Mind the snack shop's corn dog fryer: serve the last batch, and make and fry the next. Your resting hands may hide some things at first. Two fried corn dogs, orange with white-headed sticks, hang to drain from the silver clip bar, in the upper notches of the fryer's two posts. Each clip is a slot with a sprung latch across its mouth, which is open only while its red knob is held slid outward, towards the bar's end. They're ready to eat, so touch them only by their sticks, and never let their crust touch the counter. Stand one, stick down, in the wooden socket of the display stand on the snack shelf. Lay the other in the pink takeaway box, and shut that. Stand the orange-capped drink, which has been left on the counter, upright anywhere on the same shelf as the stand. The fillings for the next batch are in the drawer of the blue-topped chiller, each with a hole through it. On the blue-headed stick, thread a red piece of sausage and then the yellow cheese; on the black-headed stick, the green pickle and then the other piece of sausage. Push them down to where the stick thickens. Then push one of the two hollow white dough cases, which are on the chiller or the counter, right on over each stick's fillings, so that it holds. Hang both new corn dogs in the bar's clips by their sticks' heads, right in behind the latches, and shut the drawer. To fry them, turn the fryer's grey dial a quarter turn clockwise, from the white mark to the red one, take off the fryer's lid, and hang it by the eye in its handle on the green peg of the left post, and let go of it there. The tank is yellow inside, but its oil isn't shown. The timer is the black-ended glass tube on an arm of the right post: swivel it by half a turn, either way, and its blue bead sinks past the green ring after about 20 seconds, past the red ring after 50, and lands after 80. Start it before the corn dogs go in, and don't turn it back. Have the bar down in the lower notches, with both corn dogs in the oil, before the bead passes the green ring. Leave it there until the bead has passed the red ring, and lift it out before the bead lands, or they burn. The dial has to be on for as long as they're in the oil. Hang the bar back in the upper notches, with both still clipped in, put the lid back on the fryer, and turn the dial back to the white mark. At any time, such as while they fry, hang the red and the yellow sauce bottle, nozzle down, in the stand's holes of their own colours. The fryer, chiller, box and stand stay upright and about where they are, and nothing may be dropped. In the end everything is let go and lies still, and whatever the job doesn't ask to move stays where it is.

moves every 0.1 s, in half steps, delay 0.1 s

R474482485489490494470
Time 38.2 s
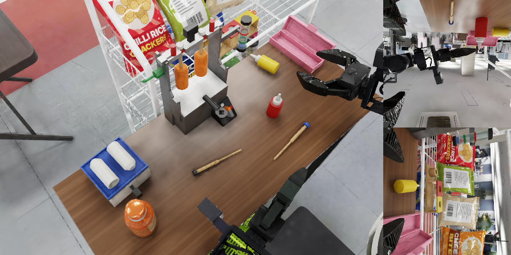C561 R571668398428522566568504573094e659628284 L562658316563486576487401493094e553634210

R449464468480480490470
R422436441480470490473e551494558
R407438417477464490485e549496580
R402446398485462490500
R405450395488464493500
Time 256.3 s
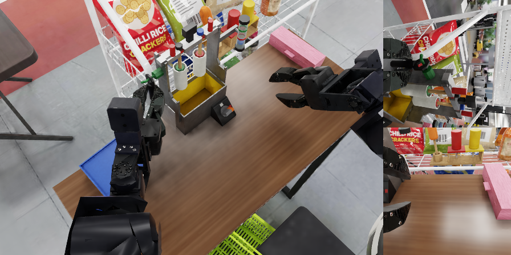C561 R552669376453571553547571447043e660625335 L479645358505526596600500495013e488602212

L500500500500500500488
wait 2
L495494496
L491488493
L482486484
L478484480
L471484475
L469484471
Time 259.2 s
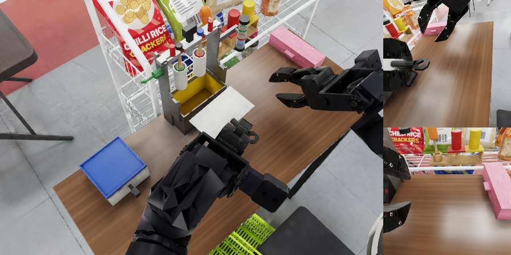C561 R552669376453571553547571447043e660625335 L530662341534567566449572453013e484600218

L480504522
L494500508
hold
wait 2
L498500503496502499490
L494502508492504497490
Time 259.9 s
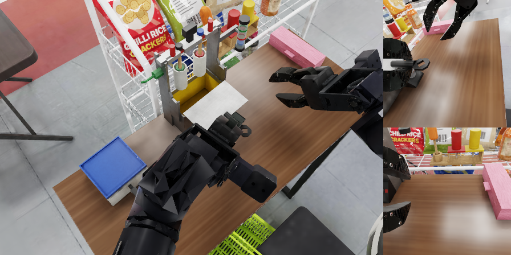C561 R552669376453571553547571447043e660625335 L527663345534568565448571453013e484600222

L485500516494504498490
L482500519
L479500524
L475500529
L481498521
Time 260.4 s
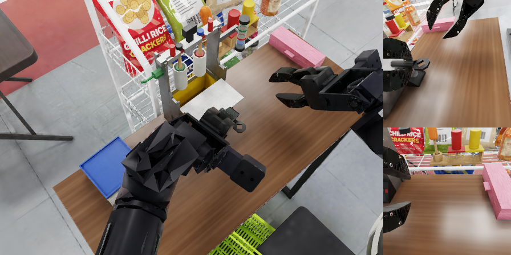C561 R552669376453571553547571447043e660625335 L523663349537570562447570452013e483600228

L493496509
hold
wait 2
L498500503498500499490
L494502508
L484502518
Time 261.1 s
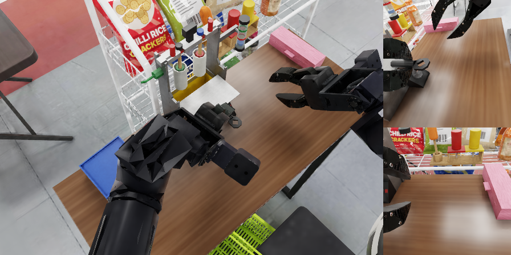C561 R552669376453571553547571447043e660625335 L522663351537570562448570452013e483600231

L480502522
L475500529
L472500532
L475502529
L480504522
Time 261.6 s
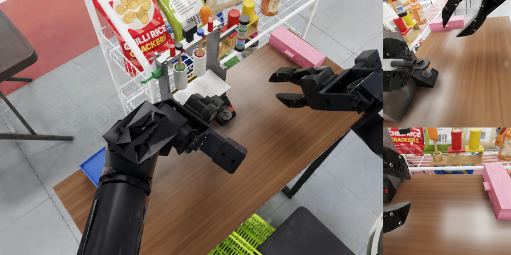C561 R552669376453571553547571447043e660625335 L516664357537570561448570452013e483599237

L489508511
L495512503
L500510500
L501506498
hold
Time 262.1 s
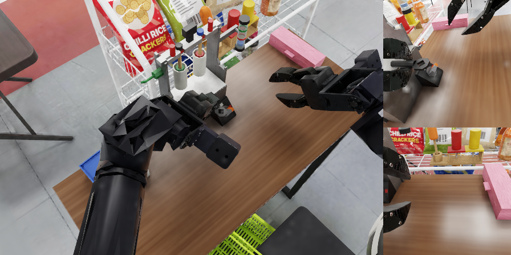C561 R552669376453571553547571447043e659625335 L514665359537570562448570452013e483599240

hold
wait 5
R475504483500500500479 L500500500500500500514
R450508466500500500479 L500500500500500500514
R419514444497498500483 L490482484500500500512
R404516437498500499493 L479462468500500500506
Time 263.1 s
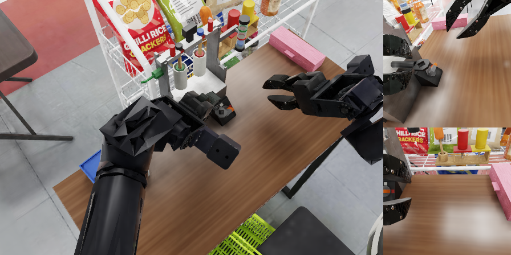C561 R545670371453571553547571447026e653628332 L515665359537570561448570452022e483599238

R410516442 L467454454
R423520452e426520452 L465454450
R447528484e452510470 L465462444
R461532505 L463468443
R477530523 L464470442
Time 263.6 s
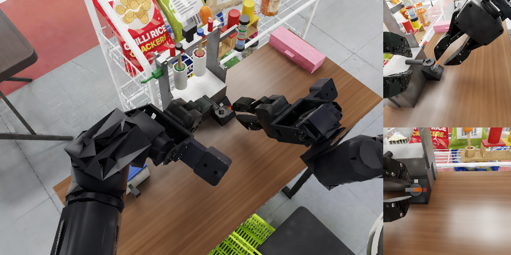C561 R526676361453571552547570447023e634634323 L508655347537570561448570452026e480593227

R478526521 L466472440
R489516514 L472476448
R496504505 L477482459
Re499496514 L489490479
Re499496514 L495496491
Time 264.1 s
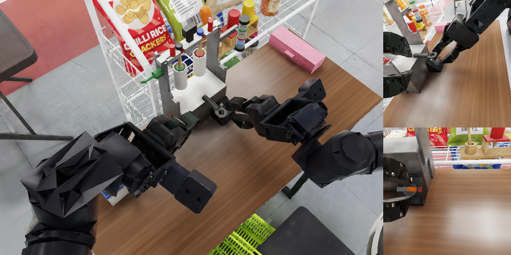C561 R524680364453571553547570447023e631634323 L501649335537570562448570452026e478586216

L501498498
hold
hold
hold
hold
R500500500500500500477
